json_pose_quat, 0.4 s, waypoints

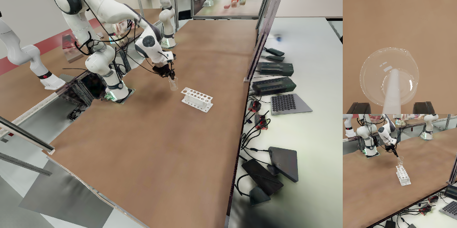R 426 188 159, 0 44 -90, 98 -20 -9, 36. Camera 894 -574 752, -37 54 -76, 89 44 -12
{"arm": {"position": [0.426, 0.188, 0.159], "rotation": [0.174, -0.761, -0.609, -0.142], "gripper": 0.036}}

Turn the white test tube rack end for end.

{"arm": {"position": [0.467, 0.152, 0.206], "rotation": [0.114, -0.773, -0.617, -0.091]}}
